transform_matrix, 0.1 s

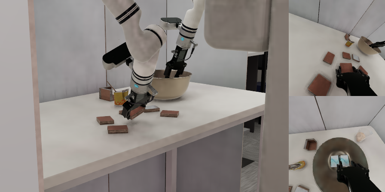R 457 -258 82, 40 -4 -91, -11 -99 0, 46. L 296 104 41, 59 -44 -68, -20 -89 40, 55. Camera -524 913 326, 68 -70 -21, -72 -70 0
right matrix: 0.909 -0.106 0.404 0.457 -0.096 -0.994 -0.043 -0.258 0.407 0.000 -0.914 0.082; gripper: 0.046
left matrix: 0.783 -0.202 0.589 0.296 0.098 -0.894 -0.438 0.104 0.615 0.401 -0.679 0.041; gripper: 0.055

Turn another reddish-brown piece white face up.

right matrix: 0.909 -0.105 0.404 0.457 -0.095 -0.994 -0.043 -0.258 0.406 0.001 -0.914 0.082; gripper: 0.045
left matrix: 0.780 0.143 0.610 0.298 0.487 -0.751 -0.446 0.105 0.394 0.645 -0.655 0.047; gripper: 0.049
